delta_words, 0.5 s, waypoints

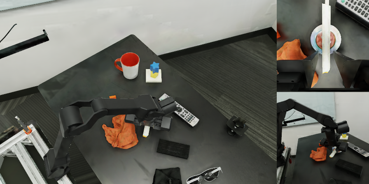R 42 909 426, 2 96 26, 98 4 -21, 41. Camera 936, 0 84 54, 100 0 0

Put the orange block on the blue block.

R left 20 up 37 tipaway 3 tipright 1 open 8
